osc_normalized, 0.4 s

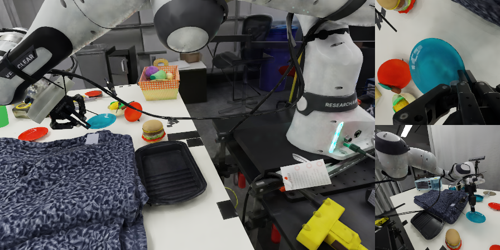R 610 -277 70, -50 -28 -82, 71 40 -57, 6. Camera 416 467 416, -16 -87 -46, -98 20 -5

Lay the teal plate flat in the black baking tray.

[-0.005, 0.008, 0.018, 0.001, -0.003, 0.009, 1.00]
